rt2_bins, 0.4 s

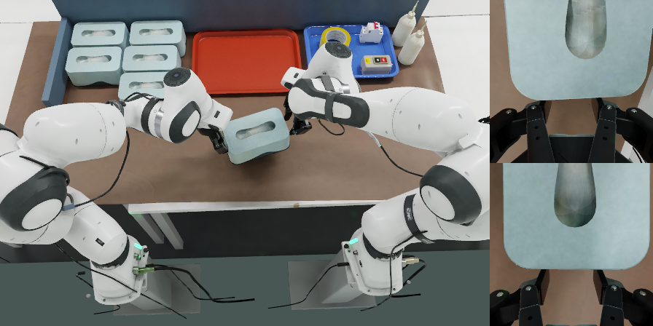R 344 -146 115, -5 26 -96, 96 28 2, 52. L 292 71 98, -3 -26 -96, -95 -28 11, 51. Camera -292 11 1175, 43 -1 -90, -2 -100 0

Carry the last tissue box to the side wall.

0 129 151 128 128 129 124 103 131 152 128 130 128 124 104
